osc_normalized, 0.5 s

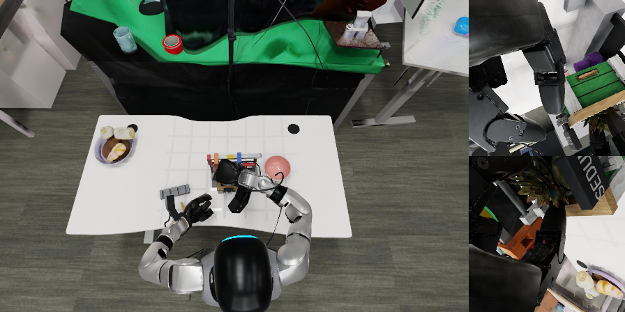R 334 15 173, 31 -9 -95, 20 98 -3, 42, tips -9 61 129, -2 115 127, -44 50 62. L 258 94 140, 14 -79 59, -83 23 50, 16, tips -14 -76 124, -12 -101 124, -52 -47 58. Camera 1 3 1077, 42 -2 -91, -8 -100 -2

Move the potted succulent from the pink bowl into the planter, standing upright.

[-0.015, 0.001, -0.018, -0.004, 0.011, 0.007, -0.25, -0.005, -0.057, 0.003, -0.006, 0.027, 0.002, 0.000, 0.000, 0.000, 0.000, 0.000, 0.000, 0.000, 0.000, 0.000, 0.58, 0.000, 0.000, 0.000, 0.000, 0.000, 0.000, 0.000, 0.000, 0.000]
